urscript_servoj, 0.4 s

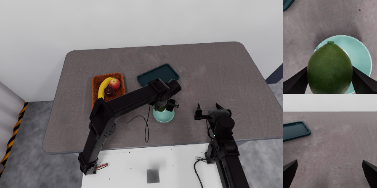R joints -4 4 0 -11 0 0, 237 -318 124, 96 -6 -26, -6 -100 1, 92. L joints -59 120 106 -62 -11 -33, 265 -76 116, 27 -12 -96, -42 -91 0, 55. Camera -130 49 862, 54 -3 -84, -8 -100 -2
servoj([-0.0627, 0.0671, 0.0085, -0.1864, -0.0036, -0.0009]) # right
rq_move(0) # right
servoj([-1.0331, 2.0986, 1.8508, -1.0754, -0.1889, -0.5702]) # left
rq_move(101) # left

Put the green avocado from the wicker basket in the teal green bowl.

servoj([-1.0449, 2.1222, 1.8702, -1.0777, -0.1984, -0.5740]) # left
rq_move(211) # left
